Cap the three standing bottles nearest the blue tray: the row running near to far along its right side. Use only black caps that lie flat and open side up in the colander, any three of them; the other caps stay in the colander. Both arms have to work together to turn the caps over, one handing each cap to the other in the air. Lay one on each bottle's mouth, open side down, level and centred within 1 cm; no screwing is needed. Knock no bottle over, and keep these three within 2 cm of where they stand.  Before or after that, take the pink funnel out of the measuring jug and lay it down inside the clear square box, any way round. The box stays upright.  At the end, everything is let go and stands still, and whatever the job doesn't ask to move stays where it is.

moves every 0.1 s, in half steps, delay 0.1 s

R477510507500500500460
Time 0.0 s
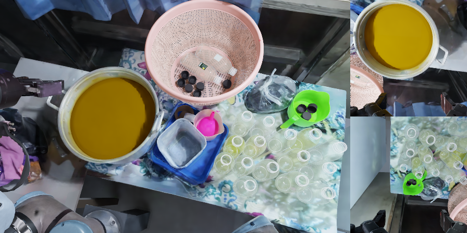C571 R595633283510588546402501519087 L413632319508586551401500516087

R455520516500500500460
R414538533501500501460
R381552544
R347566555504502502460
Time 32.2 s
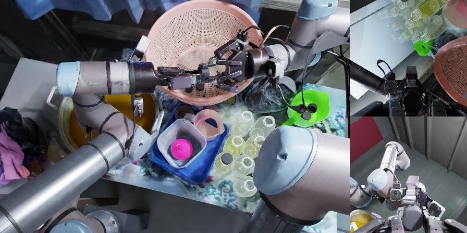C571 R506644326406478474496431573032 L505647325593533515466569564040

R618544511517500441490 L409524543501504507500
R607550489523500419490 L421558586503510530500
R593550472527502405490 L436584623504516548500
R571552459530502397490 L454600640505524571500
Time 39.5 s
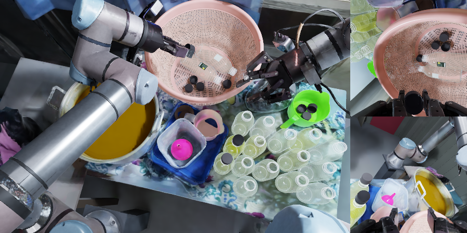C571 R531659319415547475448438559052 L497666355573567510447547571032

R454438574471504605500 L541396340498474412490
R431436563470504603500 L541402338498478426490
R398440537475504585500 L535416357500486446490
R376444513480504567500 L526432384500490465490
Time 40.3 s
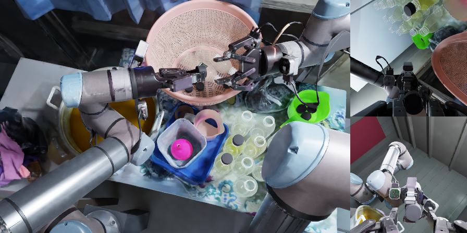C571 R511646327406480474495431572052 L506647327594527522465569564031

R444486486 L499496493
R465488489 L499498496
R480492493
R490494495
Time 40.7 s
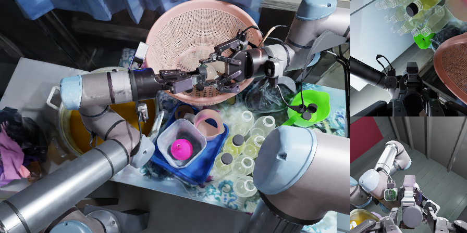C571 R504645326406478474496431573052 L506647326594526522466569564031

R494496497
R497496497
R497496497
R499496499
hold
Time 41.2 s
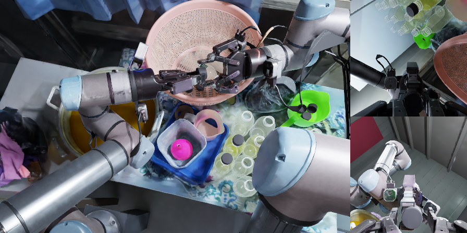C571 R503644326406478474496432573052 L506647325594526523466569564031

hold
hold
hold
R500500500500500500460
R500500500500500500460
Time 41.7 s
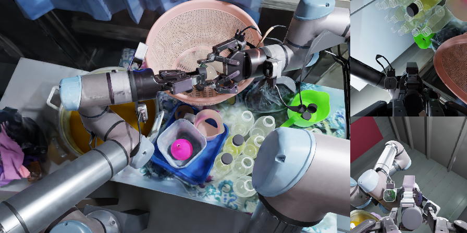C571 R503644325406478474496432573052 L506647325594526523466569564031

R500500500500500500460
hold
R500500500500500500460
R500500500500500500468
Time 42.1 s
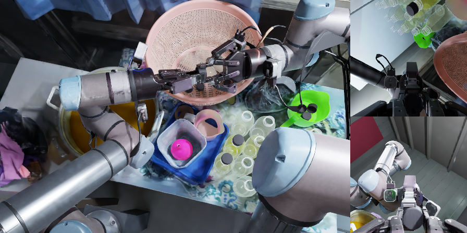C571 R503644325406478474496431573032 L505646326594525523466569564031

R500500500500500500468
R500500500500500500468
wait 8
L501502499499500501514
R501500501 L501502499499500501508
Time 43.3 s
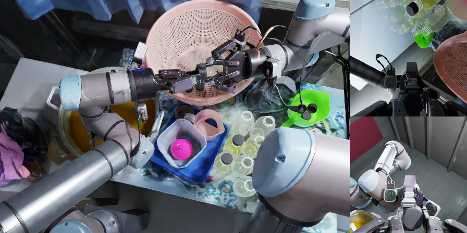C571 R503644325406478474496431573032 L505646326594525523466569564031

L501502499499500501508
L501502499499500501508
L501502499499500501508
hold
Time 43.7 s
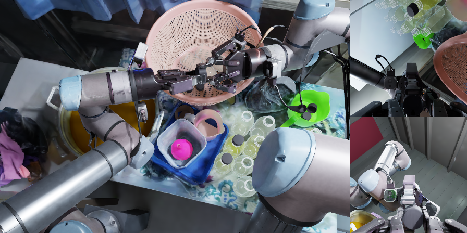C571 R503644325406478474496431573032 L506647325594526523465569564041

hold
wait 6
R511506503
R522508507
R553514514502500493490 L479496495
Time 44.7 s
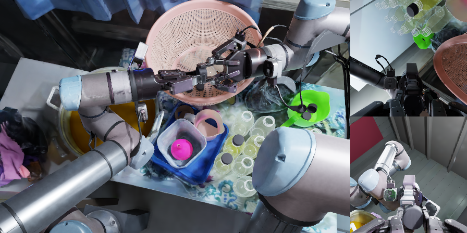C571 R503644325406478474496431573032 L506647325594526523465569564039

R580522522505500487490 L457490488
R595530521512500462490 L416482482500500508500
R604538522518500440490 L384474476498498518500
R599540513523500419490 L362470485495496539500
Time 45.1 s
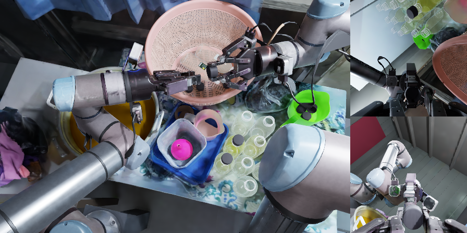C571 R511647328405484473492431572032 L501645324593527523465569564039

R572528507521502432490 L382474489495496539500
R566530504522502423490 L370472497493492558500
R559532500523504419490 L367470508493490572500
R558536493525502409490 L356468518489488586500
